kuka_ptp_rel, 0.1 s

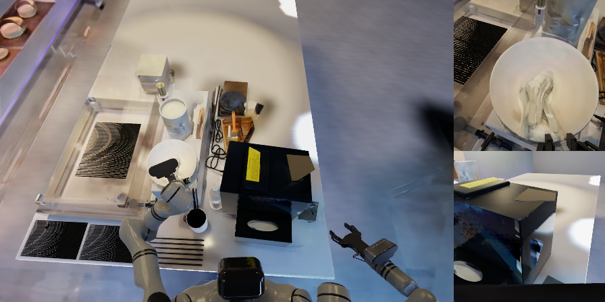R joints -23 99 -28 -98 -86 -102 118, 231 -419 248, 74 32 -59, 38 -92 -2, 66. L joints -61 -92 86 102 146 125 -243, 442 225 303, 48 15 -87, 31 -95 0, 25. Camera 55 35 1245, 49 -1 -87, -4 -100 0

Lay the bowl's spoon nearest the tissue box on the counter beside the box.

L: PTP_REL {A1 0.01, A2 -0.59, A3 1.25, A4 -1.69, A5 1.32, A6 -1.49, A7 -0.91}
L: GRIP(25.2)
